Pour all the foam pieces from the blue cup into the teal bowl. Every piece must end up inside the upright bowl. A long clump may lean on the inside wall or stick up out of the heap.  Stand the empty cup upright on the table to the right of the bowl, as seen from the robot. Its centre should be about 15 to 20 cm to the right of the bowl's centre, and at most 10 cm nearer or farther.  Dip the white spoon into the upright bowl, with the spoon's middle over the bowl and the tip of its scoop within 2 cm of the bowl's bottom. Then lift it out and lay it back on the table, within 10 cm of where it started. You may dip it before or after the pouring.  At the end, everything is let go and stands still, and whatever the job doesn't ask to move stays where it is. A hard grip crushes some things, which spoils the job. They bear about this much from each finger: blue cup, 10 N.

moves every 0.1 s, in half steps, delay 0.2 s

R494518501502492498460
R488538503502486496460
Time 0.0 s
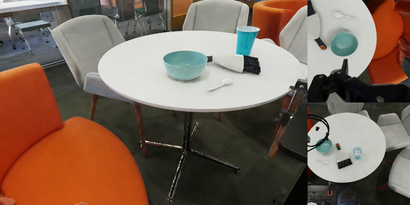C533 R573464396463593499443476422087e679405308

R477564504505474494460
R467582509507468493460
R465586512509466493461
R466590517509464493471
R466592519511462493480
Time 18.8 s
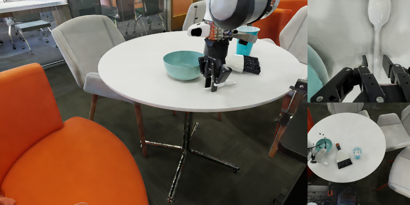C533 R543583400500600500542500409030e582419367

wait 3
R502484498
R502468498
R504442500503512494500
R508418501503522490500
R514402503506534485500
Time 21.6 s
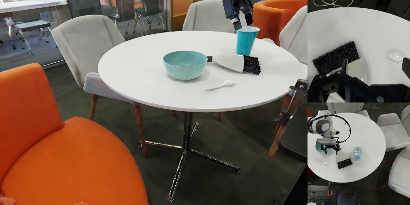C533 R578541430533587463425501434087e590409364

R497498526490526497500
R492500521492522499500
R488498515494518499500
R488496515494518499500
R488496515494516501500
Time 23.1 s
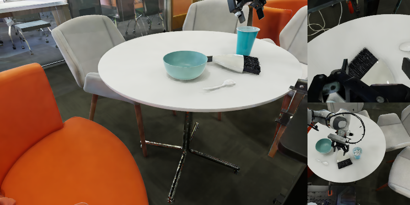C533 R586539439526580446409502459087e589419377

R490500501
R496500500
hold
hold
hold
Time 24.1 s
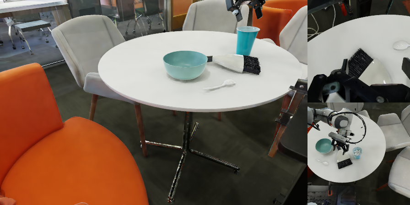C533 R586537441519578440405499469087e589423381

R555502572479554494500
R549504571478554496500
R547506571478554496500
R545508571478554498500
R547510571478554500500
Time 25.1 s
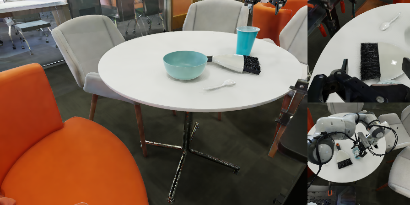C533 R607538463470558425407498536087e615448410

R548520575479554508500
R548526575481552510500
R546530575481552510500
R543538573483554512500
R539544568483554512500
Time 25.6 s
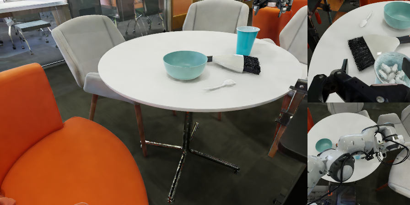C533 R615542475442546433424498565087e636465416

R530552561484554514500
R520560556486554515500
R503568549491546509500
R490564539493538505500
R481554532494530501500
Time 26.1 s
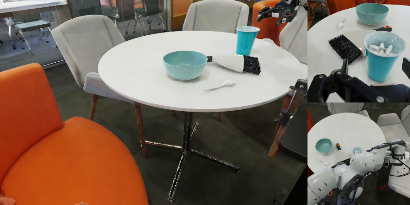C533 R620553483420533450446498584087e651481414

R481542528494524501500
R487526525494520499500
R490520523496516498500e504488500
R492516521496514498500
R494514517496512496500
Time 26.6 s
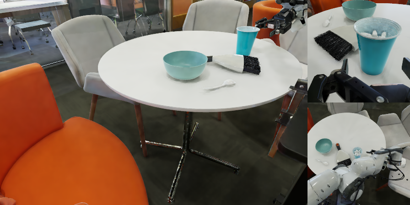C533 R616562484415530456454498589087e652485414

R501512512496512496500e500476504
R503512510497510494500
R503514508497510494500
R499512508499508494500
R501508510499508494500
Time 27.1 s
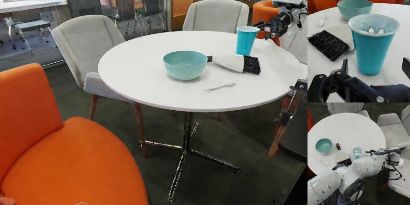C533 R613565484414528458456499590087e651486413

R503504510499506494500
R507500513501506494500
R509500513501506494500
R511500513501506494500
R511500513501506494500
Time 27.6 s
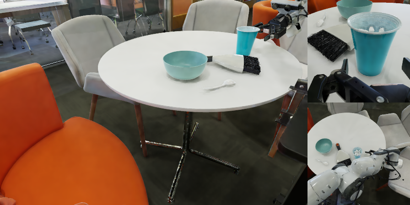C533 R612566484414528458456499590087e650486414

R509496511500506496500
R509492507498506498500
R508492505
R504494502
hold
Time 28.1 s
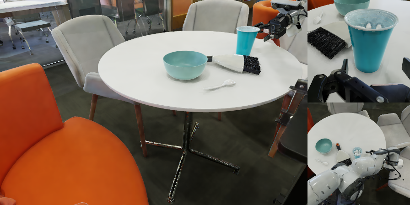C533 R613566485413531461458499591087e651484414

hold
hold
hold
hold
hold
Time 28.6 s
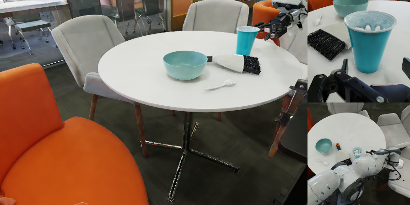C533 R613566485413530461459500591087e649482414

R481510490
R460516478
R441522468
R430520460
R434516463
R443510468
R458504476
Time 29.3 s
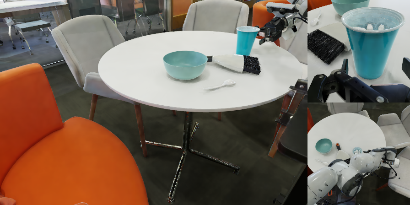C533 R604571481414530460458502591087e645479415

R470502483
R479498490506504503500
R485498494506504503500
R488496499506504503500
R492496501506504503500
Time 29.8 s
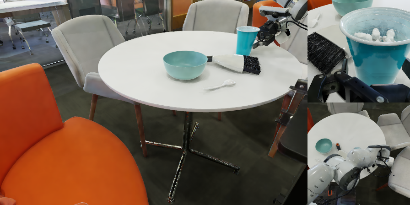C533 R598573477414531459458503591087e639474416

R494496503506504505495
R495496506506504505495
R497496506506504505500
R497496508506504505500
R497496508506504503500
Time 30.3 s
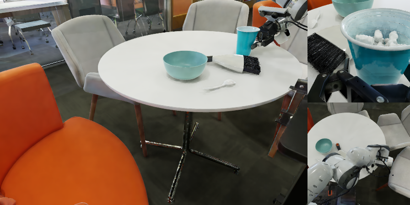C533 R597573476414531459458503591082e638472416

R497496508
R500496504
hold
hold
hold
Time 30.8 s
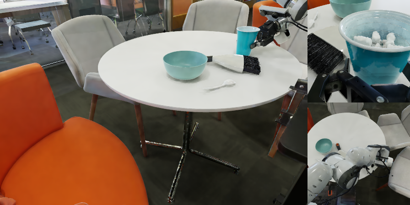C533 R596572477413530461459500591082e638471416

R502486500495498512500
R500468500490498523500
R500448498484498535500
R504438500480498542500
R508416503483498532500
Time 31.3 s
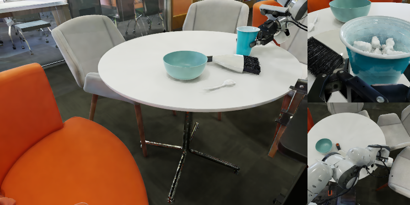C533 R595568476411524461459499591082e639471416

R510396505488498523500
R508400505491498513500
R504402504493496507500
R502428500493498505500
R501454494492498503500
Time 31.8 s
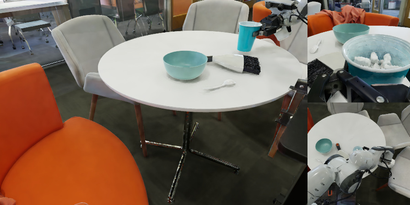C533 R596554478409511460460498592082e643471416

R501474488492498503500
R501486486492496503500
R501490488492496503500
R503488490492496503500
R503490492494496501500e514500499
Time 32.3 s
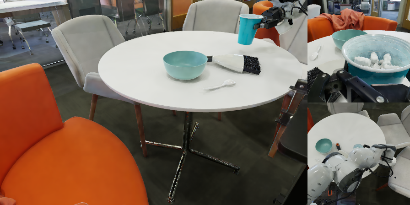C533 R596550478409510461460498592082e643466416

R504492496
R506494497
R510498503
R508500503
R504500504
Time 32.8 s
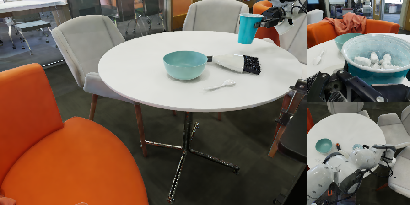C533 R596548476409508459459501591082e644466416

hold
R498504502
R498504500
R498506500
R498506500
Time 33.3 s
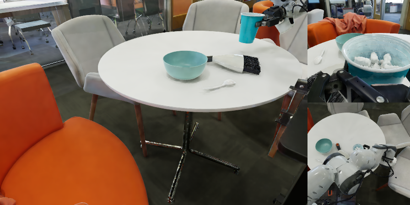C533 R596548477409508459458500591082e644466416

R498506500
R498506500
R498506500
R498506500
R483494494
R469484487
R442476476506502503500
R423466468512504503500
R417462463515506506500
R414462461523508508500
R412464459529512511500
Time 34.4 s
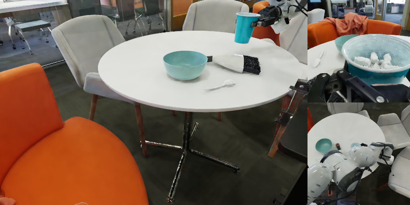C533 R587547474410509457457497590082e640461416

R422468462529514513500
R422472460531516513500
R420474457535516514500
R428476462533516513500
R424476460535514514500
